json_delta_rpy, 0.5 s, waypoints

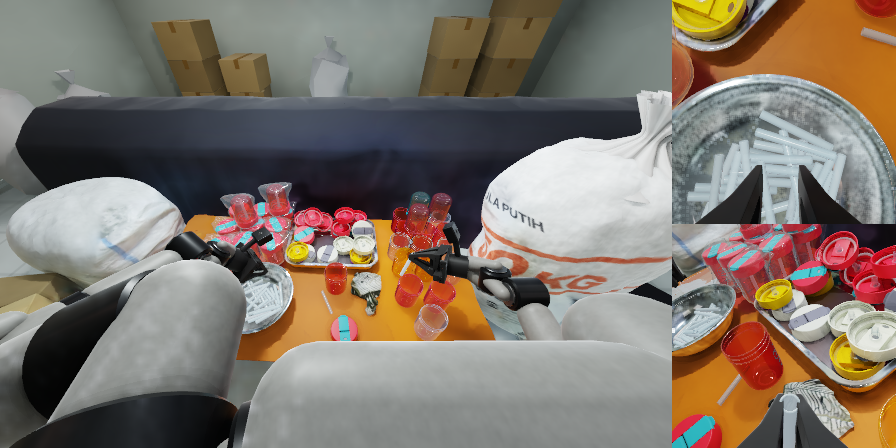R 452 -150 209, 47 84 -29, 78 -54 -32, 6. L 448 284 157, 30 -39 -87, -77 -64 3, 18. Base. Camera 63 60 721, 72 1 -70, 0 -100 -1

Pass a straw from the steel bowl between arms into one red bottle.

{"right": {"position": {"x": -41.7, "y": -96.3, "z": -11.1}, "rotation": {"roll": -15.3, "pitch": -10.8, "yaw": -5.2}, "grip": 0.00}, "left": {"position": {"x": -25.1, "y": 72.2, "z": -71.3}, "rotation": {"roll": 7.4, "pitch": 4.2, "yaw": 0.4}}}
